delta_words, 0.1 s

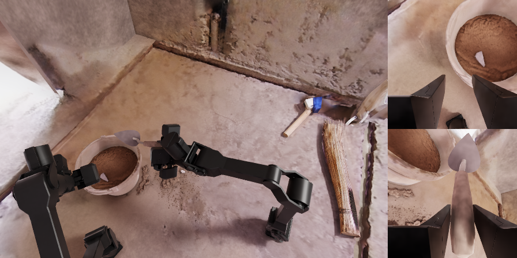R -140 716 415, -64 51 58, 9 -69 71, 23. L -403 699 271, -18 90 39, 92 1 40, 32. Camera 943, -2 83 56, 100 2 0

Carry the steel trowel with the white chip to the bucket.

R right 40 down 16 near 4 tipnear 13 cw 11 tipleft 9 close 23 L right 0 tipaway 0 open 1
